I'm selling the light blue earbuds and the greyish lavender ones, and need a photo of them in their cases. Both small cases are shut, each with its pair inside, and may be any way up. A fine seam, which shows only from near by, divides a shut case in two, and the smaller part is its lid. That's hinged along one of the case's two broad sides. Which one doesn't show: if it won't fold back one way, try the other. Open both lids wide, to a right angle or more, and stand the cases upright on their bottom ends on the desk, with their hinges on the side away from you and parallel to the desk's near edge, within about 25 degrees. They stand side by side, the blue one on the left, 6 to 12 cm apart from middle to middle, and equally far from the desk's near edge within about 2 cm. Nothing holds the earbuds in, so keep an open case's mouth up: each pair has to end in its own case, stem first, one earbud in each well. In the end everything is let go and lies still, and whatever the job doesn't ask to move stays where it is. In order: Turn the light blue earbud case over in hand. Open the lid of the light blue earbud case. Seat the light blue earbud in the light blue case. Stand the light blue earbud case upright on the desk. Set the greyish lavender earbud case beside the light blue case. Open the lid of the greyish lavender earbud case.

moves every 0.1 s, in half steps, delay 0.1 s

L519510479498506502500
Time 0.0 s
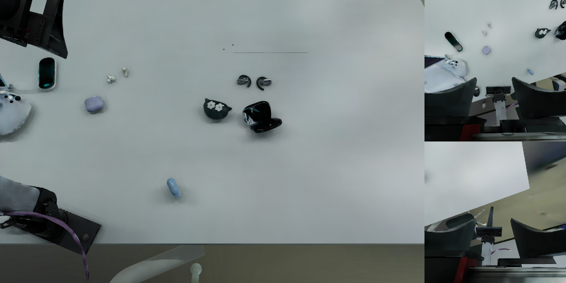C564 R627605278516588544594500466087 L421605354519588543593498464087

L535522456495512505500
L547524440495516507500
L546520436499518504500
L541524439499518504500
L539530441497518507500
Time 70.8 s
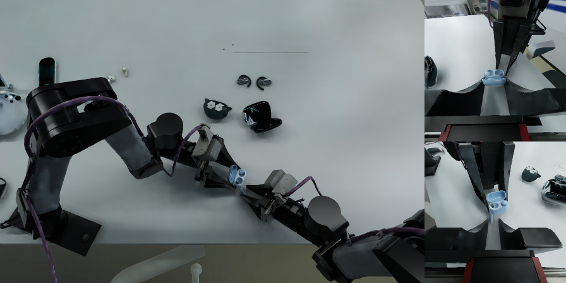C564 R516675305422518560561500579025 L515672311593509465465499406045

R496496501
hold
hold
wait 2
R498498498500500500474
R497498496500500500474
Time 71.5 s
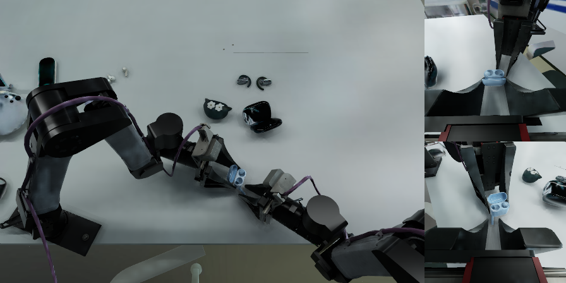C564 R516675305422518559560501580018 L515672311593509465465499406045

R498498498500500502489
R498498498500498502494
R500498498500498500494
R498498498500498500494
R501498496
R505498495
R507500493
R511500490
R513500490
R514502488
R514502488
R514504488
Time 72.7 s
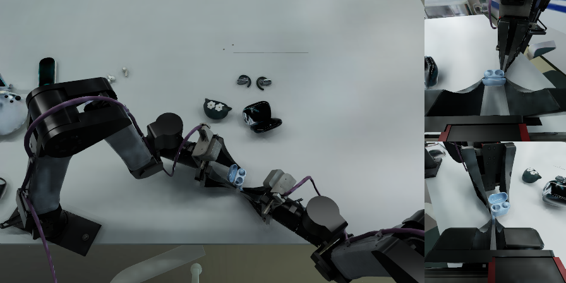C564 R516674305422517560561501579007 L515672311594509466466499406045

R514506488
R512504486
R512504486
R512506488
R511504490
R509504490 L499500506
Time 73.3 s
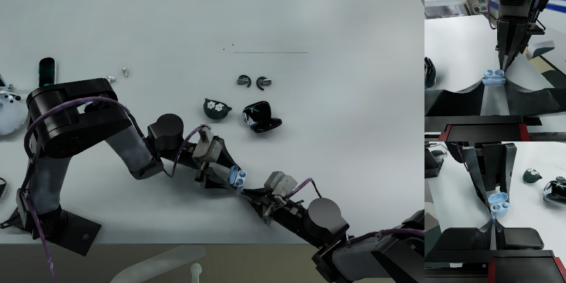C564 R516674304421517559560501580007 L515672310593509465465499406045

R507504493 L499500506
R508504497 L498500511
R508504499 L498502512
R506504499 L498502512
R506504501 L498502512
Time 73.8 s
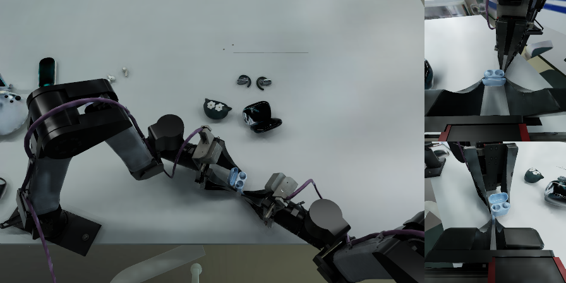C564 R516674303420517558559501581007 L515672309593509463463499407045

R506504501 L498502512
R508504501 L498502512
R506504501 L498502511
R506504501 L498502511
R506504501 L498502512
R506506501 L498502512
R508504501 L494502515
R510504498 L493502517
R512504498 L489502520
R514506498 L487502522
R514506498 L484504527
R514506498 L482506529498494502490
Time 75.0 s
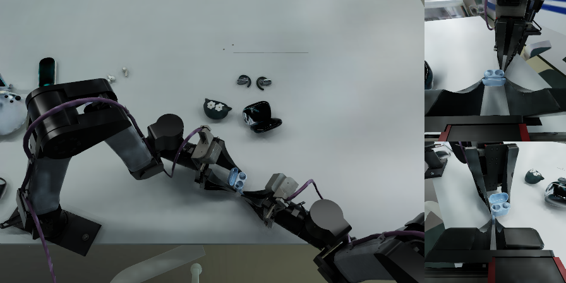C564 R516673303420516557558501581007 L515671309592508462462499408045

R516508499 L482508527498494502490
R516510499 L484512527498492502490
R516512499497504496494 L484514529499492504490
R516514499497504496494 L484516527497492505490
R516516499497506496494 L486516527497490507490
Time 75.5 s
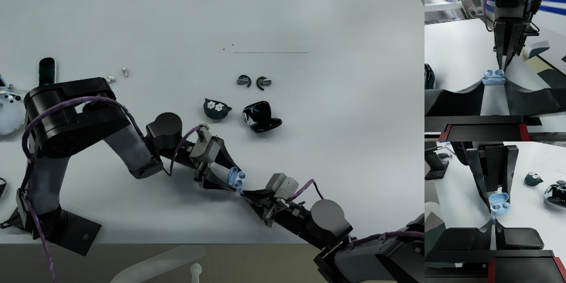C564 R515672303419515557558501582007 L514670309592507460460500408045

R516516499497506496494 L486516529497490507490
R518516499495506497494 L486518529497490507490
R516518499495506497494 L486518529497490507490
R516518499495506497494 L486518529497490507490
R518518499495506497494 L486518529497490507490
R518518499495506497494 L486518529497490507490
R516518499495506497494 L486518529497490507490
R516518499495506495494 L486520529497490507490
R512518502495506495494 L490520524497490507490
R507516507495506497494 L493520521497490507490
R504516510495506497494 L495520521497490507490
R502520510495506495494 L497520519497490507490
R498518512495506495494 L501520516497490507490
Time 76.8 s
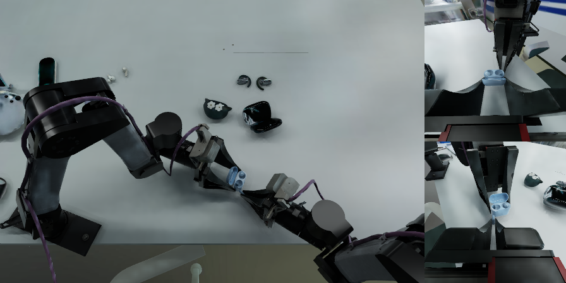C564 R515672303419514557558500582007 L514669309592506460460501408045

R494518515495506495494 L502518514497490507490
R494516513497504496494 L502516512499492504490
R496512511 L502514510499494504490
R496512511 L501514508498494502490
R495512509 L501512508498494502490
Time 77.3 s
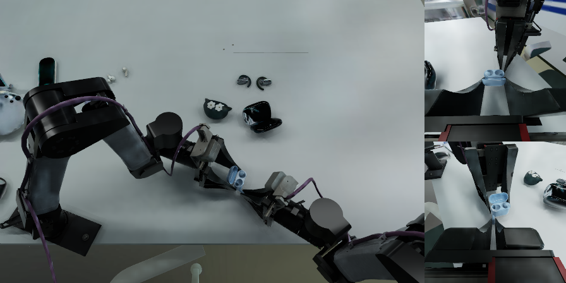C564 R515673303420516558559501581007 L515670310592508462462499407045

R495512509 L501514508499494504490
R493512509 L501514508499494504490
R495512509 L501512508
R497510507 L501512504
R496510503 L502510500
R498506500 L501506496
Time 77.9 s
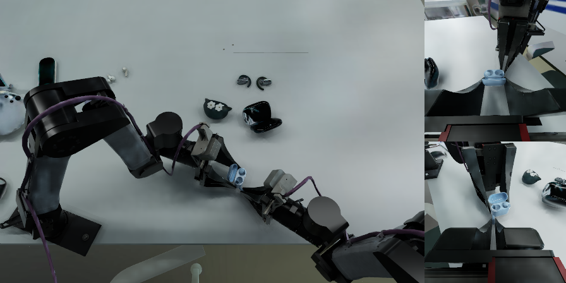C564 R516674305421517560561501580007 L515671311593508465465499406045

R498502498 L501504496
L501500496
L501500496
L501500496
L501500496
L501500496
L501500496
L501500496
L501500496
hold
R500500500500500500522
R500500500500500500522
R498498500500500500517
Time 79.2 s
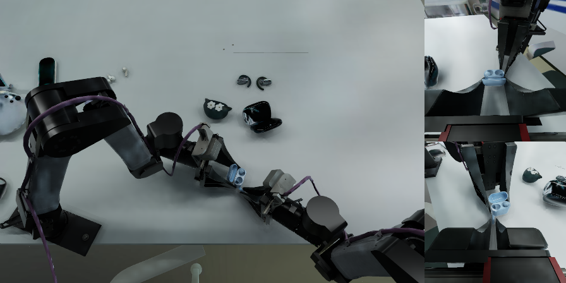C564 R516675305422518559561501580019 L515672311593509466466498406045

R498494500
R498494502
R498494500
R511492492500500498500
R523490482497500496500
R536488472495500495500
R544488469495500495500
R537472480490510487500 L500504500
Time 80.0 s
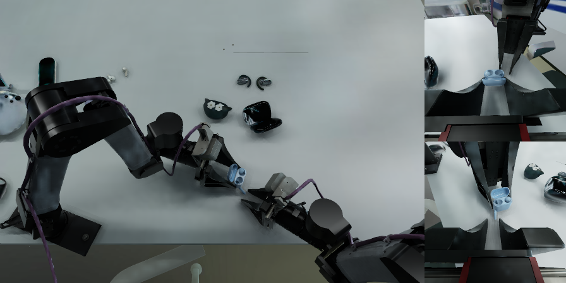C564 R518675302422522559560501580028 L515672311593509466466499406045

R535460492485520480500 L500510500
R539446504484530478500 L498514500
R539436516489536480500 L500512500
R537422528491538481500 L500512500
R538408536493540485500 L498516498
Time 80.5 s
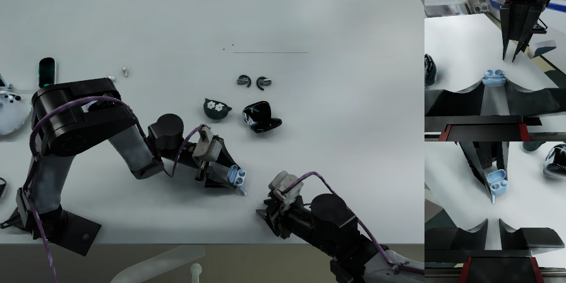C564 R527675296436550559569504572028 L515674312593509466465499406045

R543400540494540489500 L495516497
R549402539492540489500 L495514497
R555406538489542492500 L493514497
R561408539489542492500 L493514497
R570408541489544494500 L493514497
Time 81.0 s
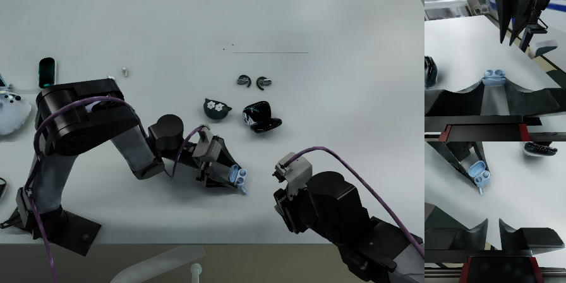C564 R538666295460572557583501556028 L515674312594508465465500406045

R574410541487544494500 L493514495
R575414538487542496500 L495514495
R577418538485542496500 L495514497
R578432534483540497500 L493514497
R570448531484538499500 L493514497
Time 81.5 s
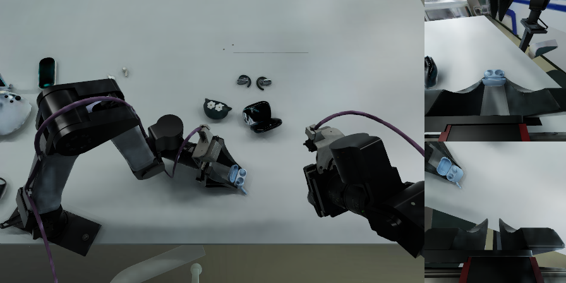C564 R554654297483586547594500535028 L515674312594507465465501406045

R553466528490530500500 L495512497
R545472525496522501500 L495512497
R540474522500514502500 L493512497
R538476520502512502500 L493512497
R532478519502508502500 L495512497
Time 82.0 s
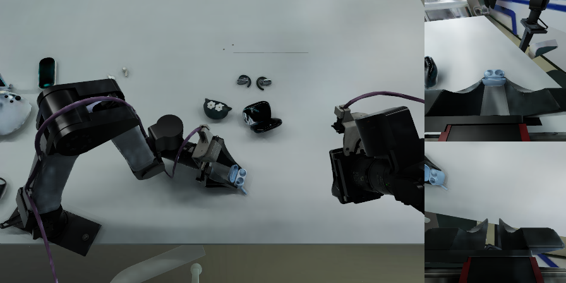C564 R565650299492591540598500520028 L515674312594507465465501406045

R525478518502504502500 L495512497
R521478519505504503500 L495512497
R519480517505504503500 L495512497
R519480515 L495512497
R519480515503502504500 L495512497
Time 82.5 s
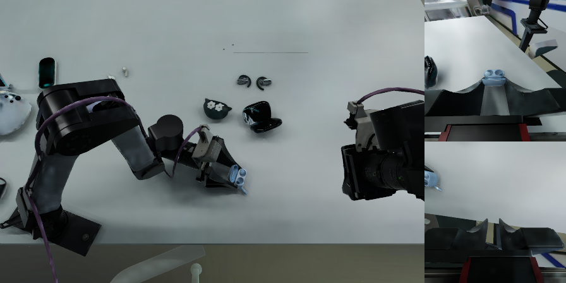C564 R570650299494592538599499517028 L515674312594507465465501406045

R515480516 L495512497
R509480517505502503500 L495512497
R505484515505502503500 L495512497
R503484516507502503500 L495512497
R503486516507502503500 L495512497
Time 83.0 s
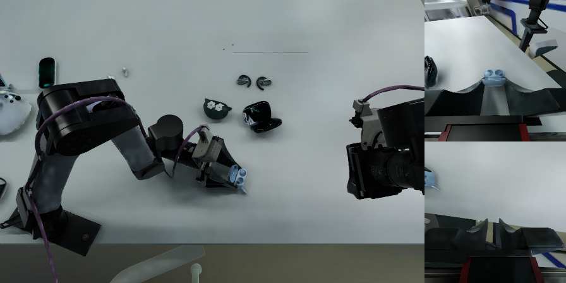C564 R572649299494593538599500517028 L515674312594507465465501406045

R504486513507502503500 L495512497
R502486514505502503500 L495512497
R502488510 L493512497
R499492506 L495512497
L495512497
L495512497
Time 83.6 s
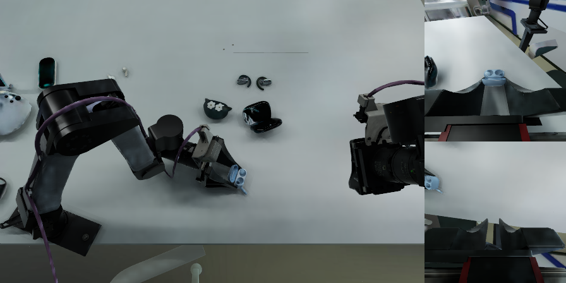C564 R572647301493592540599501516028 L515674312594507465465501406045

L495512497
L495512497
L495512497
L495506497500500512540
L495500497504500522540
L502478502515500528531
L508474513520494533505
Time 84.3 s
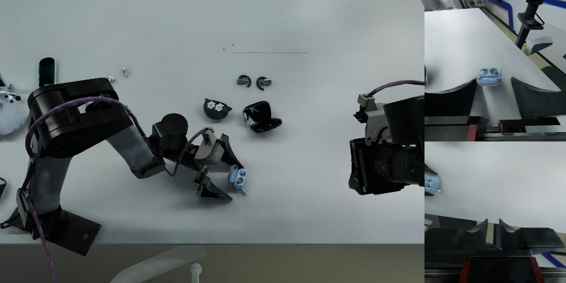C564 R572647301493592539599501516028 L514675309591516461461496408084

L509472517526492532500
L509470521529492532500
L511470520531492531500
L514470522533494529500
L516470522533496529500
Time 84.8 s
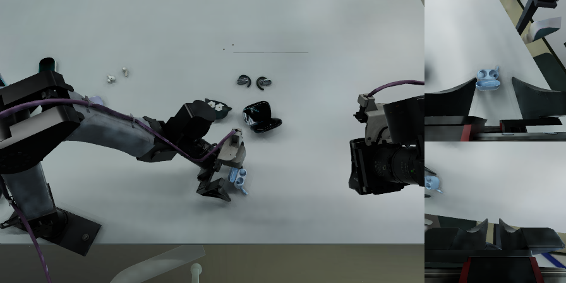C564 R572647301493592539599501516028 L514675309580548463462491408086

L516468524533496529500
L516468524533496529500
L520468525533496529500
L527468526533498527500
L530466525532498525500
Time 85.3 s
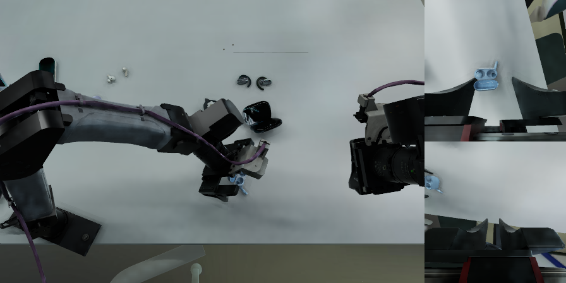C564 R572647301493592539599501516028 L512676308558576470465490407086

L530464525532500525500
L532462523530500525500
L536460522530502523500
L538458520530502523500
L536460521530502523500
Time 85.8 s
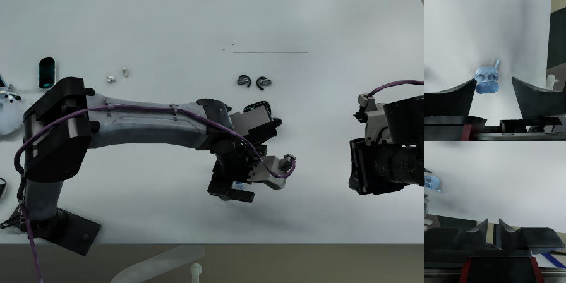C564 R572647301493592539599501516028 L511676309529593480466490407086

L535462519528502522500
L535470519528500520500
L533476517525500518500
L531482515522498511500
L530486511519498505500
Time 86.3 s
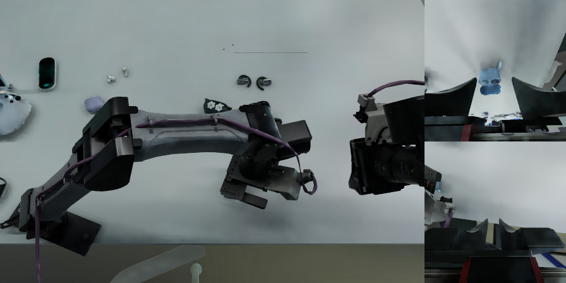C564 R572647301493592540599501516028 L513676310502600491463493407086

L526486510517496503500
L526480508512496498500
L525476506509496492500
L525470506506496489500
L523470504506496487500
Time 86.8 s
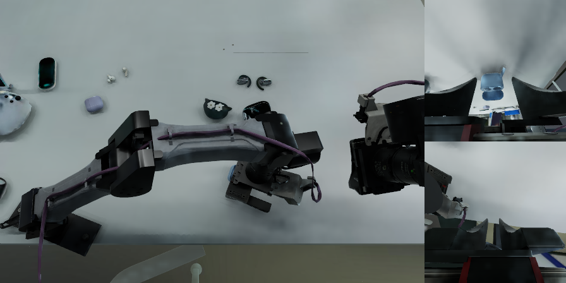C564 R572647301493592540599501516028 L514678311493600497463495407086

L521472503506496487500
L521472503504496487500
L516472501504496489500
L516472499502498489500
L514476500503500491500
